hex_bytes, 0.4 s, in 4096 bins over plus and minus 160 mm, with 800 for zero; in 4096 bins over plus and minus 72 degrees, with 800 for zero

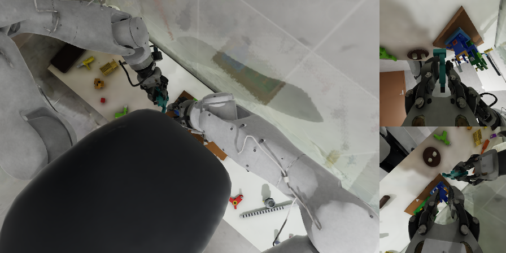R -46 808 190, -48 85 23, -15 -34 93, 20. L -95 888 266, 31 83 -46, 95 -31 9, 12. Camera 994, 0 98 18, 100 0 0

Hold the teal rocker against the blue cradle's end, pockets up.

8F49929427E98127A4D798008057FE800800800FFF
